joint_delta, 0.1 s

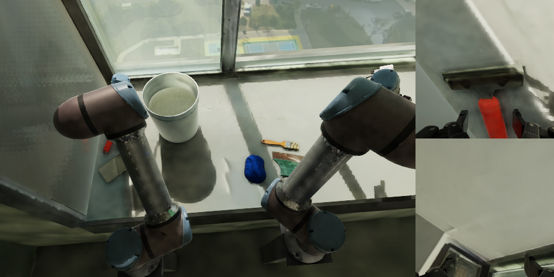R joints 43 -74 118 -176 -102 -8, 496 -733 281, 29 -63 -72, 74 63 -25, 87. L joints -71 -136 -92 -54 118 -138, 588 502 31, -33 40 -86, -47 -86 -22, 60. Camera -93 43 1121, 48 -2 -88, -7 -100 -2

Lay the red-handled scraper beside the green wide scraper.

R500500500500500500501 L500493499507500499496
